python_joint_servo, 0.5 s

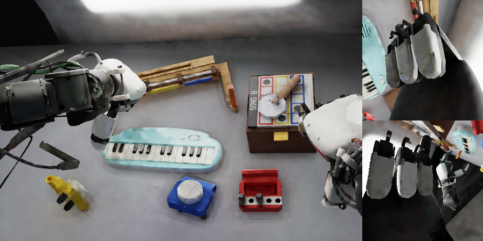R joints -71 -42 46 20 63 -68, 384 -221 97, -1 62 -78, -90 -35 -27, 94, tips 32 134 71, 38 10 80, 22 76 5, 36 77 -8, 48 76 -26. L joints 19 -76 65 57 50 19, 463 177 72, -23 -2 -97, 97 -11 -22, 97, tips 33 -127 67, 31 -5 72, 23 -70 6, 37 -68 -8, 51 -65 -21. Camera 6 -211 719, 56 29 -77, 20 -96 -22
right.servo_j([-1.244, -0.740, 0.802, 0.349, 1.101, -1.183])
right.gripper.move(0.094)
right.move_thumb(0.032, 0.134, 0.071)
right.move_index(0.038, 0.010, 0.080)
right.move_middle(0.022, 0.076, 0.005)
right.move_ring(0.036, 0.077, -0.008)
right.move_little(0.048, 0.076, -0.026)
left.servo_j([0.335, -1.328, 1.131, 0.995, 0.870, 0.335])
left.gripper.move(0.097)
left.move_thumb(0.033, -0.127, 0.067)
left.move_index(0.031, -0.005, 0.072)
left.move_middle(0.023, -0.070, 0.006)
left.move_ring(0.037, -0.068, -0.008)
left.move_little(0.051, -0.065, -0.021)

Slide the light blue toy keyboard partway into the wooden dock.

left.servo_j([0.467, -1.552, 1.140, 1.406, 1.256, 0.140])
